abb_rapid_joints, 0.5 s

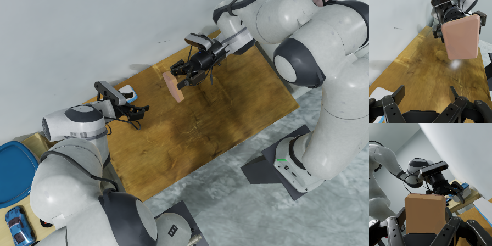R joints 14 30 -12 -126 89 77 -121, 448 -3 230, -15 98 11, 80 19 -56, 76. L joints 27 7 -29 -141 -66 128 115, 470 124 163, 4 -77 -64, -92 -28 27, 88. Camera 125 140 1103, 20 -12 -97, -51 -86 0
T_ROB_R: MoveAbsJ [13.6,30.0,-12.0,-126.2,89.1,76.6,-121.3], vmax, fine, tool0;
T_ROB_R: g_MoveTo 76.4;
T_ROB_L: MoveAbsJ [26.7,6.6,-29.2,-140.6,-65.8,127.9,115.1], vmax, fine, tool0;
T_ROB_L: g_MoveTo 87.8;

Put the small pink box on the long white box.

T_ROB_R: g_MoveTo 36.6;
T_ROB_L: MoveAbsJ [29.9,7.4,-29.4,-146.6,-84.5,112.5,122.5], vmax, fine, tool0;
